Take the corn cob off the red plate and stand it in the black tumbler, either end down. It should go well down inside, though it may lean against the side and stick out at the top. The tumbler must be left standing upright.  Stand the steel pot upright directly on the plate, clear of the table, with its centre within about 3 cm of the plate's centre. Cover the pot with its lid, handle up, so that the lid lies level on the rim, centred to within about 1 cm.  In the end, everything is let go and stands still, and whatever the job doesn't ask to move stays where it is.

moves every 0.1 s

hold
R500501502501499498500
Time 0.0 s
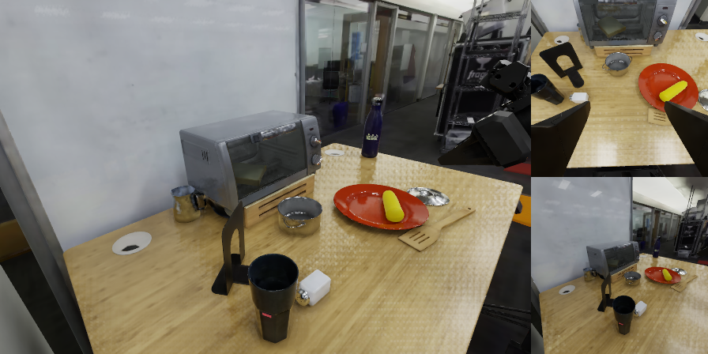C524 R572536348449566555573500568087

R500503505502498496500
R500504507504496494500
R499505509505495492500
R499506511505494490500
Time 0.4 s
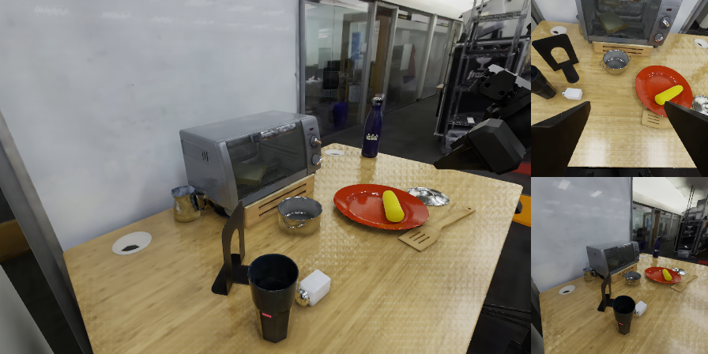C524 R572538350452568555569490572087

R500508513506493488500
R500509515507492486500
R500511517507491484500
R500512518507490483500
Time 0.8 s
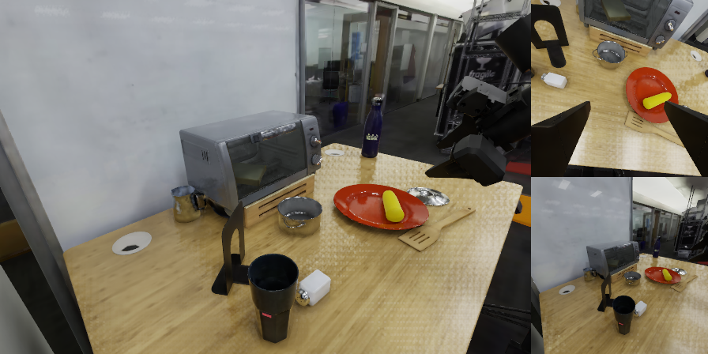C524 R572542356459572556556471578087

R500513519507489482500
R501514520508487481500
R502515521508486480500
R502517521507486479500
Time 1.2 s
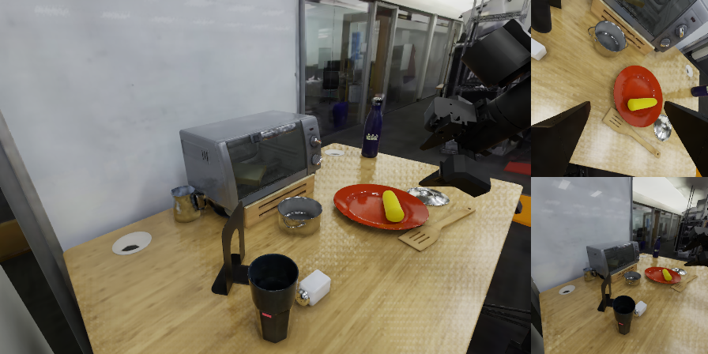C524 R572549364468576557530451582087

R502518521506486479500
R502518522506484478500
R503519522505483477500
R504520522504483477500
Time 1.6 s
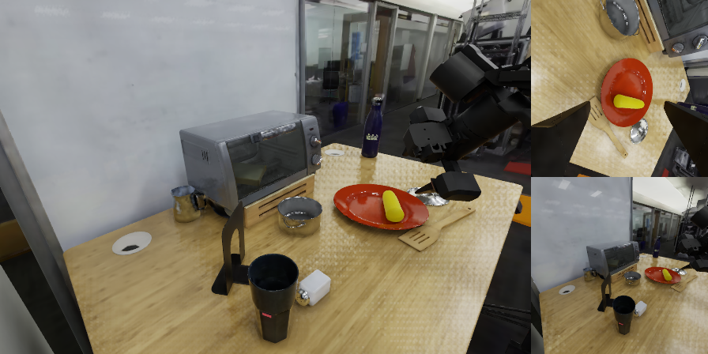C524 R573557373478580556494442581087

R504521521504483478500
R505522520503482478500
R506522520502482477500
R506522519501482478500
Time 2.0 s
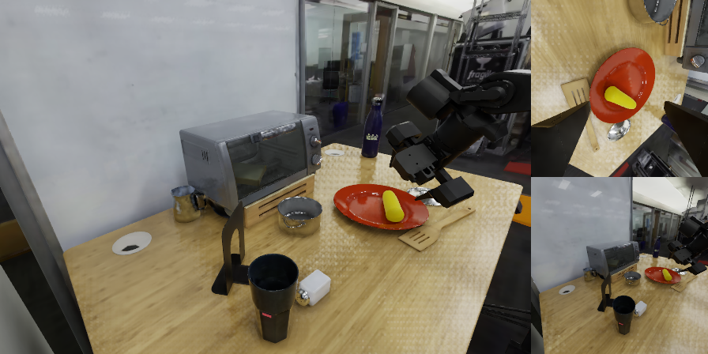C524 R575566381489583555457447573087

R506522518501482478500
R506522517500482479500
R507521517499483480500
R507520516499484481500
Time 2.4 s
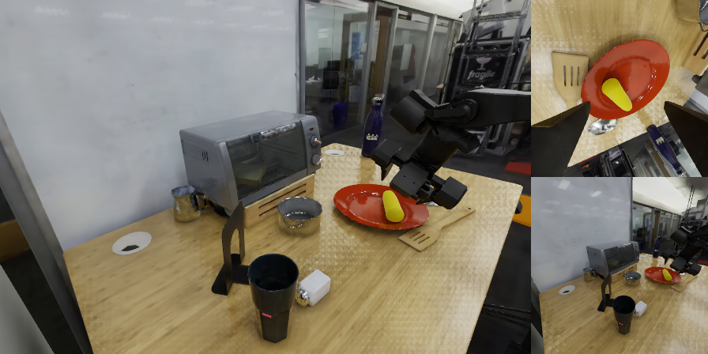C524 R577575387500585553428463559087

R507520514498484482500
R507518513498485483500
R506517512498486485500
R506517510497487486500
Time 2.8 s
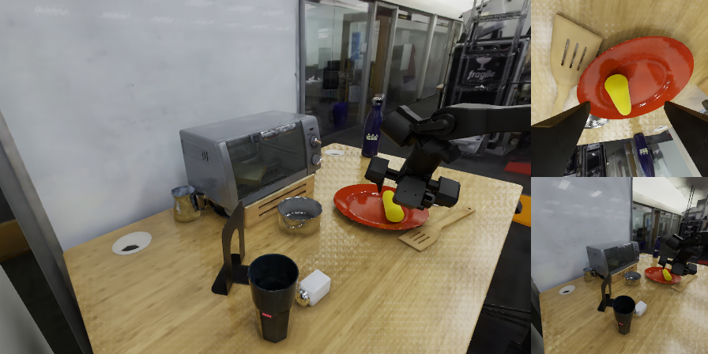C524 R580583392508586551411483543087

R506515509497488488500
R506512508498490490500
R505510506498492491500
R503508505499494493500
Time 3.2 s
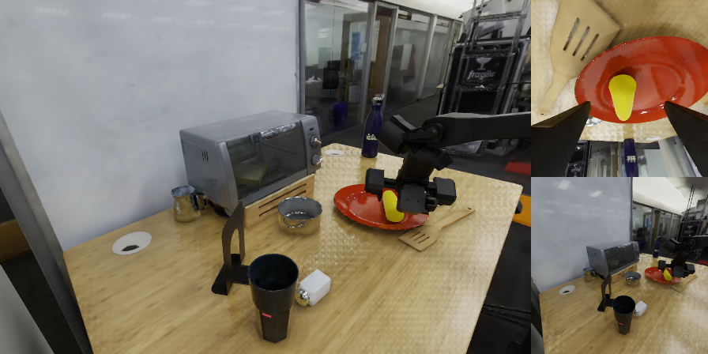C524 R582588395513586549405497531087

R502506503499495495500
R501504502499497497500
R501502501
hold
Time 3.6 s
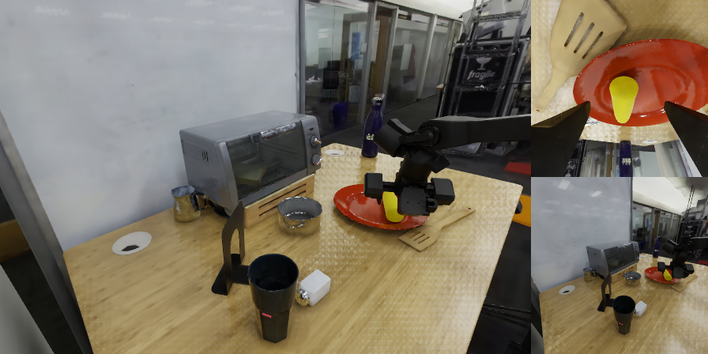C524 R583589395514586548404501527087

hold
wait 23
R501504503500500500471
R502508505500500500471
R504510507501500500484
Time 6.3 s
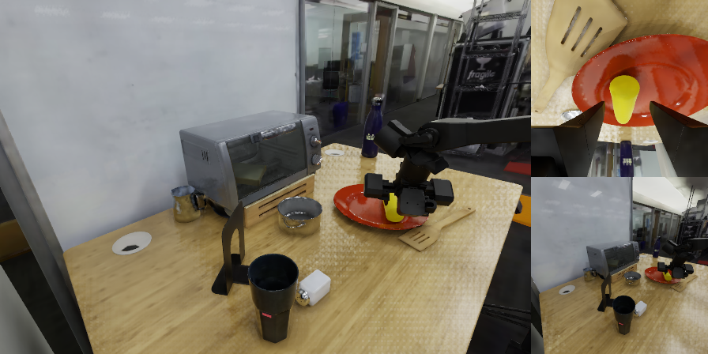C524 R583591397514586549404500527055

R503508504500500500506
R501506503
R501506503
R501508504
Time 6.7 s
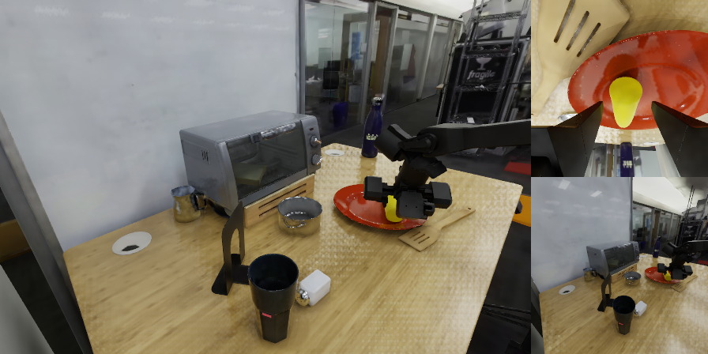C524 R584593398514586549404500527057

R502508504
R502506503
R500505502
R500504503
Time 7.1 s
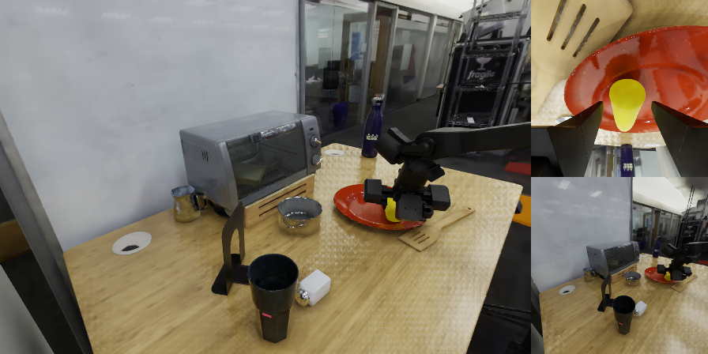C524 R585596400514586549404500527057

R501505503
R501505503
R501504502
R500504502
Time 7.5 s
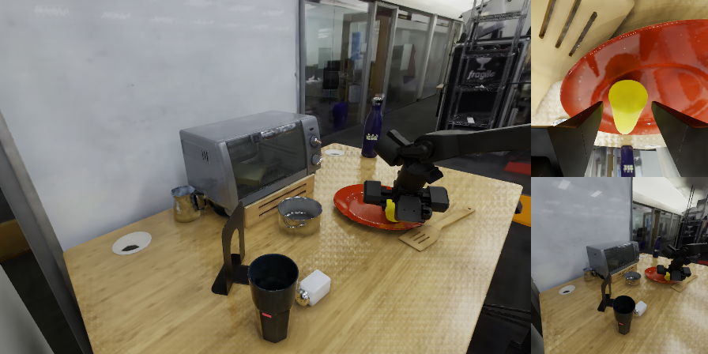C524 R585597401514586549404500527057

R501505502
R501504502
R501504502
R500505502
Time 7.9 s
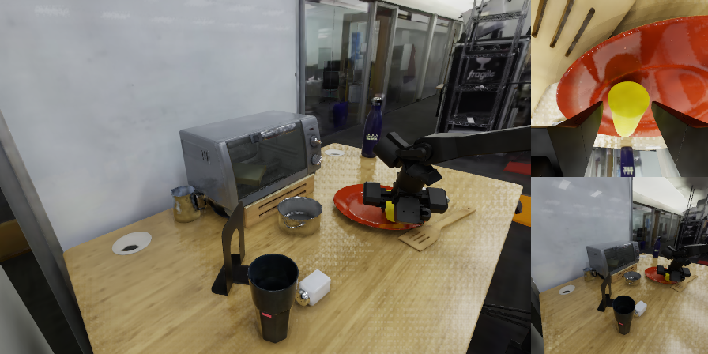C524 R585599402514586549404500527057

R501505502
R500504502
R501504502
R501503501
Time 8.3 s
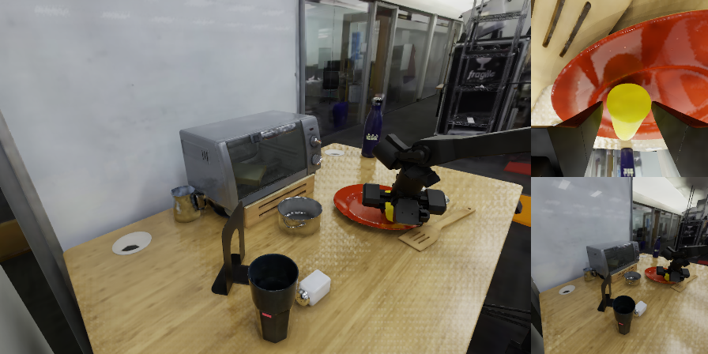C524 R585600402514586549404500527057

hold
hold
hold
hold
R500500500500500500460
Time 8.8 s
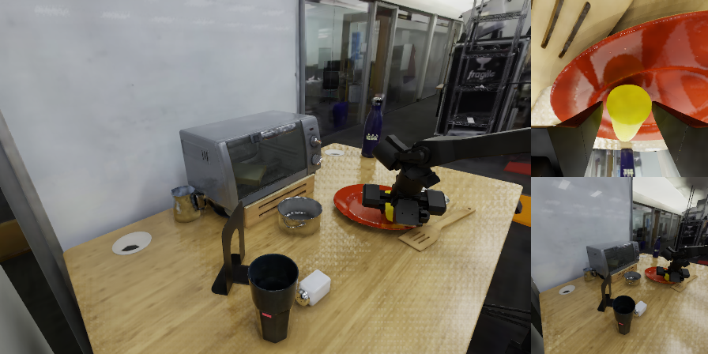C524 R585601402514586549404500527050

R500500500500500500460
R500500500500500500460
R500500500500500500464
R500500500500500500464
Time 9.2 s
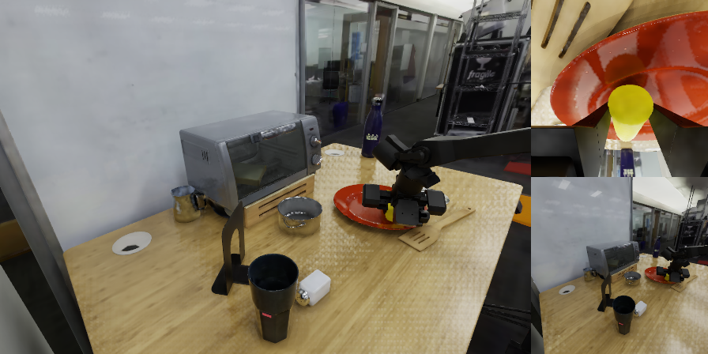C524 R585601402514586549404500527037

R500500500500500500465
R501495498
R501489495
R501487495500501501490
R501487496501502502490
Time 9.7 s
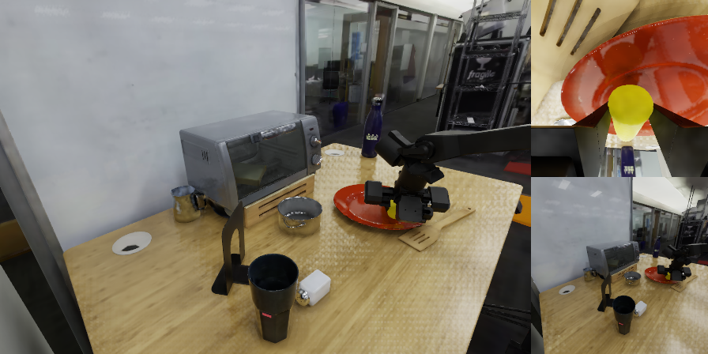C524 R586597401514586549404500528037

R500487496501502504490
R500491497501501503490
R500491497501503504490
R499489496501504506490
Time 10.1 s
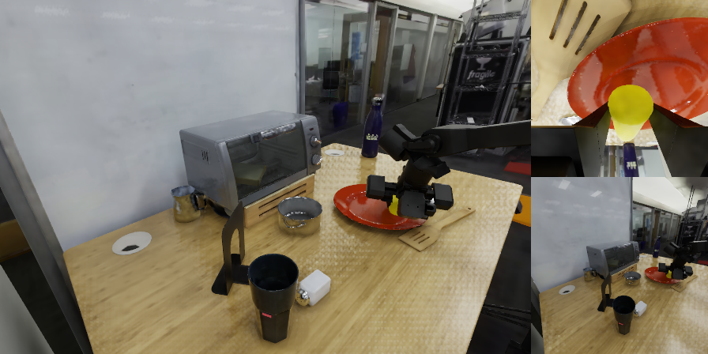C524 R585593399511586550405494531037

R499491497501503505490
R498491497501504507490
R497489496501506509490
R498491498501505507490
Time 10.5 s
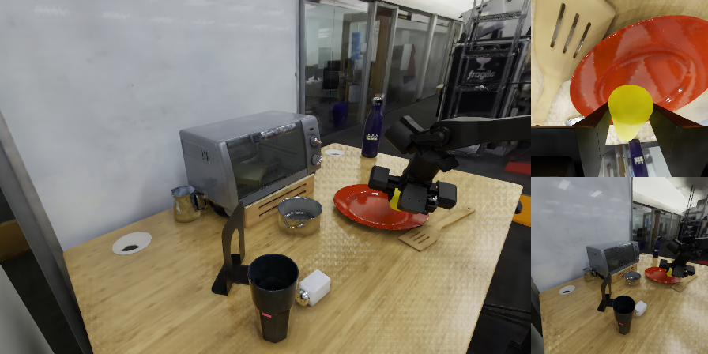C524 R585589398505586550408484537036

R497490498502505508490
R496489496502506511490
R497491497502505509490
R496490497502506510490
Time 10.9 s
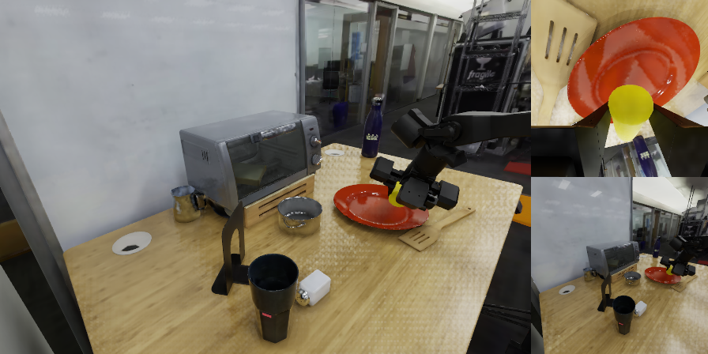C524 R583585397499585552414472543036

R496488496502507512490
R497490497502506510490
R496491498502506510490
R496489497502507511490
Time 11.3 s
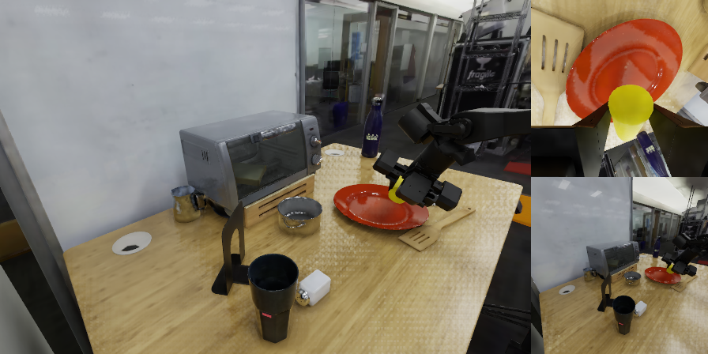C524 R582581396491583555423459550036

R497490497502506509490
R499495499498521518490
R500499500494538528490
R500499500492548535490
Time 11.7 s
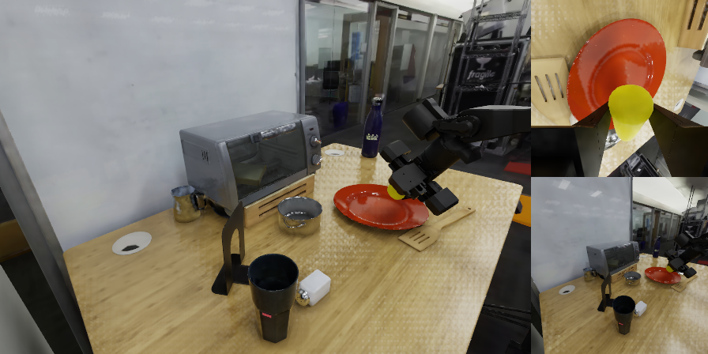C524 R581579395488582556461444574036

R500499501492547534490
R500500501495527520490
R500500500499509507490
hold
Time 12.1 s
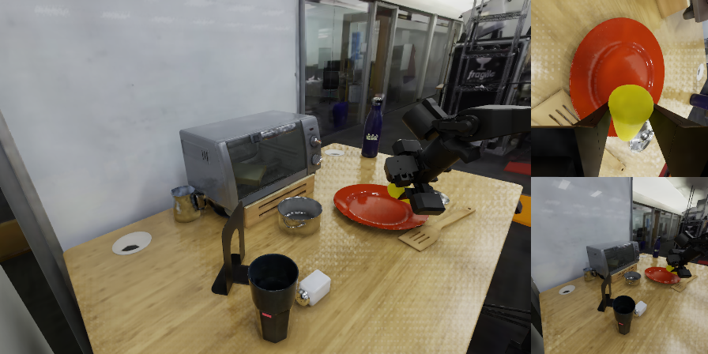C524 R581579396488582555500444583036

hold
hold
hold
R497498500
R486493497500500504490
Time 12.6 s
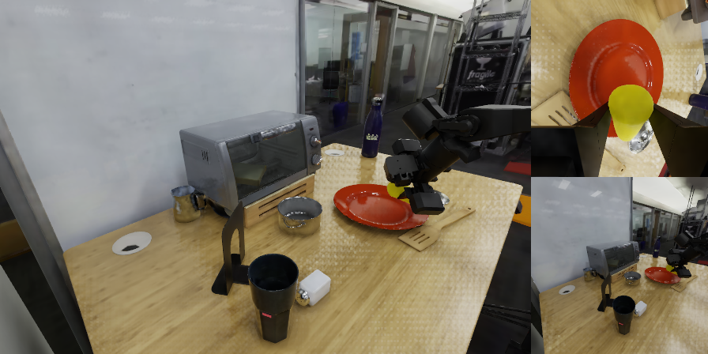C524 R580578395487582556501444583036

R470488493500501508490
R454482487501501512490
R443477481500501516490
R433473473499500519490
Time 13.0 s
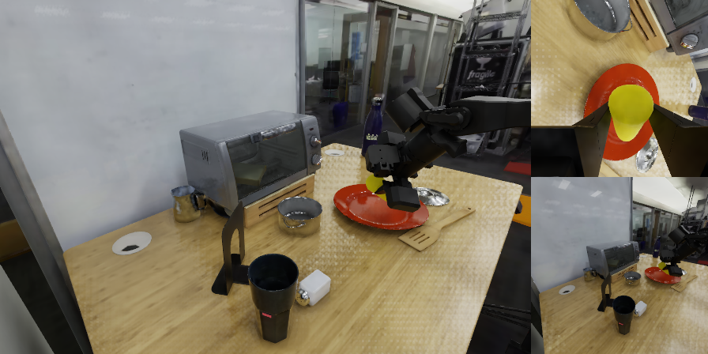C524 R561571390474578557512445582036

R427468465497500521490
R424466456495500522490
R424464447493499523490
R428463440491498524490
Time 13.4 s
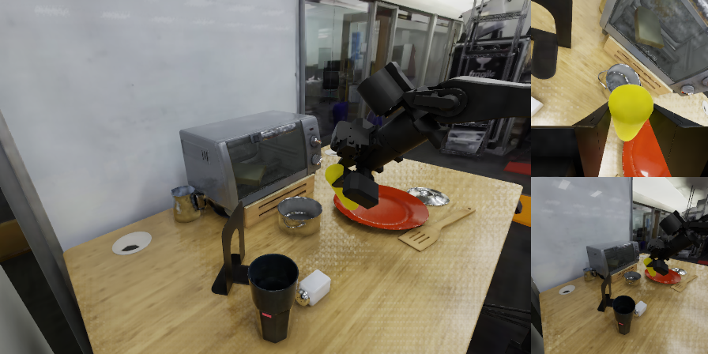C524 R531557371451570551528457586036

R433463435488498523490
R440463431487497522490
R449464430486497520490
R457468432486496517490
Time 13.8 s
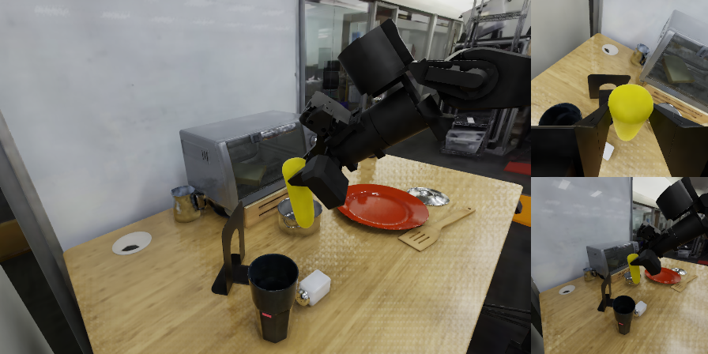C524 R508542343430561538534482592036

R467472439487496514490
R476479449488496511490
R483484462491497508490
R491490478494499504490
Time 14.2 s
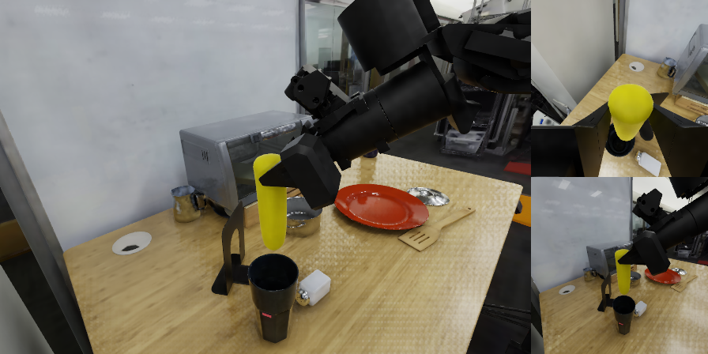C524 R499533325420555526531501595036

R496497491
hold
hold
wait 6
R501506500
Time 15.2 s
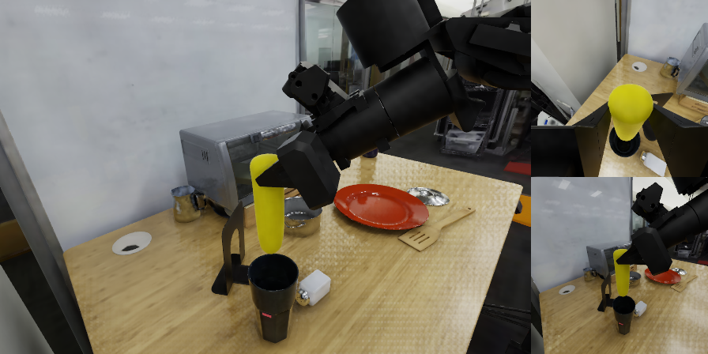C524 R498533323420555525531502595036

R501512498
R501516499
R501513499
R501512499
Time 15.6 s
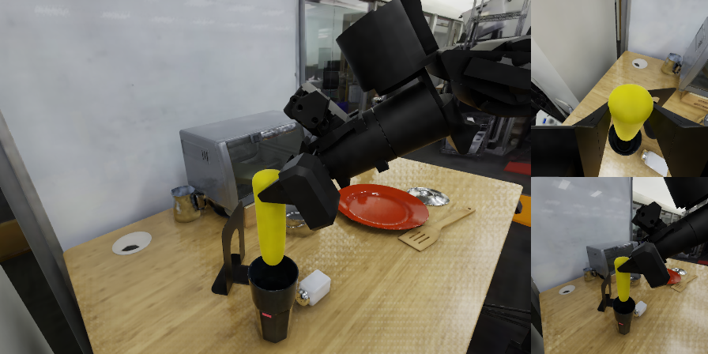C524 R499539323420555525531502595036

R501513500500500501490
R501510500
R500510500
R500512500
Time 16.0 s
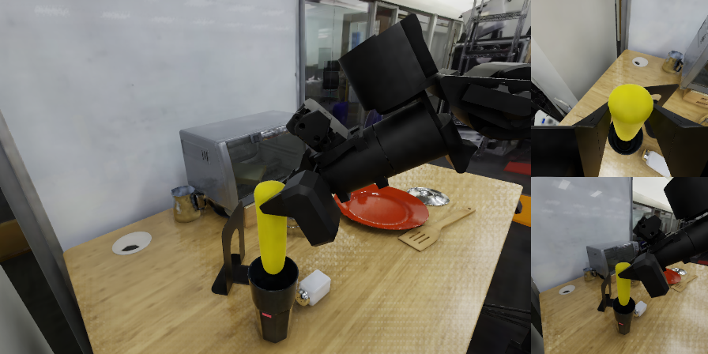C524 R499543323420554525531502595036

R500515501
R500512500
R500511500
R500513500
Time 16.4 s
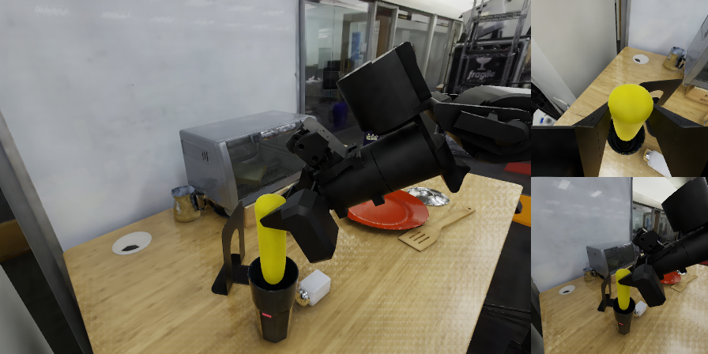C524 R499548323420554525531502595036

R500516500
R499515500
R499514500
R500515500
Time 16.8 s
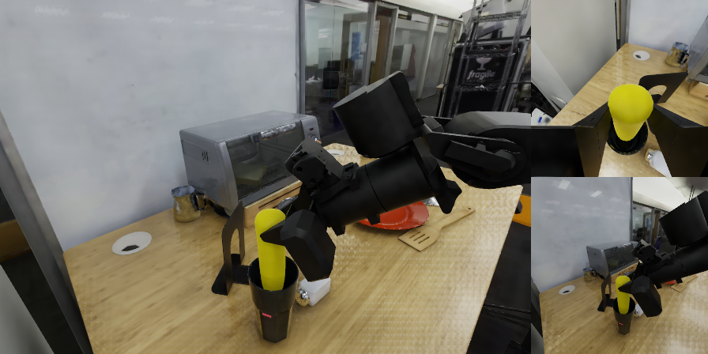C524 R499554323420554525531502595036

R500516500
R500515500
R500508500
R500507500
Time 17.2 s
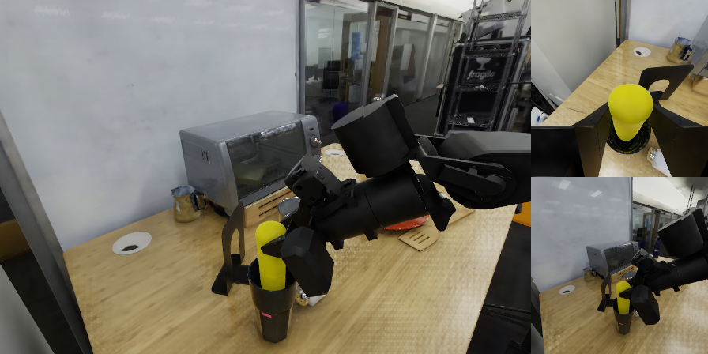C524 R499559323420554525531502595036

R500509500
R500511500
R499510500
R499508500
